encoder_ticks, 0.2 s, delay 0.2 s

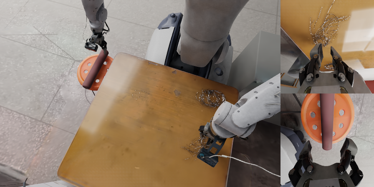R joints -46 -13 -48 -75 11 -3 -23, 131 -544 -130, 39 0 -92, -1 -100 0, 97. L joints 31 -67 -8 -63 12 25 -66, 489 167 48, 8 -1 -100, -20 -98 0, 23. Camera 698 -52 816, -37 -13 -92, -34 94 0
1519,1905,1505,1189,2174,2012,1781,97,2405,1288,1958,1330,2179,2336,1303,23

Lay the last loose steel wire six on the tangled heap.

1519,1905,1505,1189,2174,2012,1781,98,2376,1272,1966,1223,2193,2403,1273,24
